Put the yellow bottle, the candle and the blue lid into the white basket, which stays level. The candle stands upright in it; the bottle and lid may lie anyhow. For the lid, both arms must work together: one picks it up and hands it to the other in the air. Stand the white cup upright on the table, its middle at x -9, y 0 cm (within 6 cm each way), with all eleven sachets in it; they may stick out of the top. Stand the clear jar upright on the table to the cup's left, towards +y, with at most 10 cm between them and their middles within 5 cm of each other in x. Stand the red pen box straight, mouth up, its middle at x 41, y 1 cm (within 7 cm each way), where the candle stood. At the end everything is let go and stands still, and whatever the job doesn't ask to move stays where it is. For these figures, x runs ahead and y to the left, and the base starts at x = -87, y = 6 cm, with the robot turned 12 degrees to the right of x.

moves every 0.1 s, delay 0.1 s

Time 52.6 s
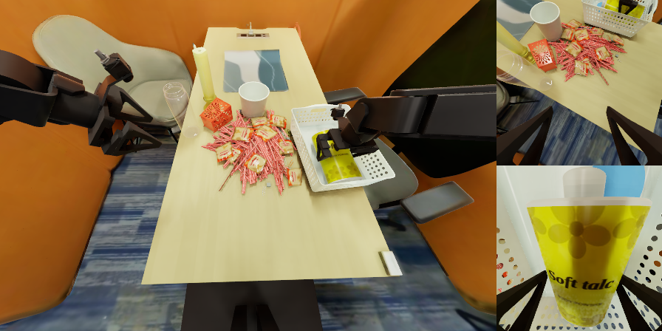C560 R565605317500600498599500512099e620518286 L447570310554579530549499413081e365521243

R500456504
R497448508503500501500
R496447509503501501500
R489454519505502501500
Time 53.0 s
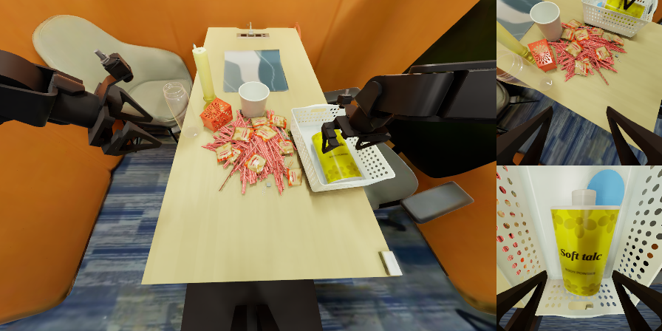C560 R564590318501600498599499512099e620512286 L447570310554579530549499413081e365521243

R483461525506503502500e491488507
R477477529505503502460e484499517
R475486534506503502460
R480495528504503501460
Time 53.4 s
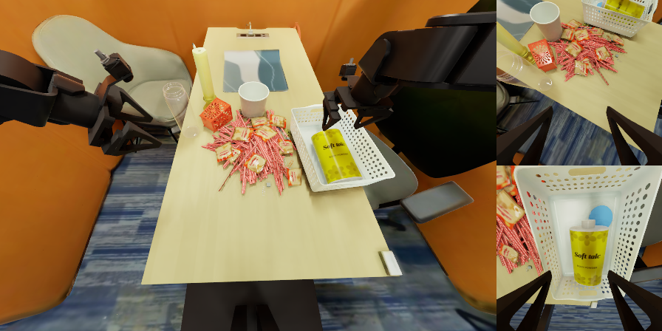C560 R557580327499600504600501508075e617508288 L447570310554579530549499413081e365521243

R480500527503504501466
R480502528503505502482
R476503530503505502494
R485501519502504501500
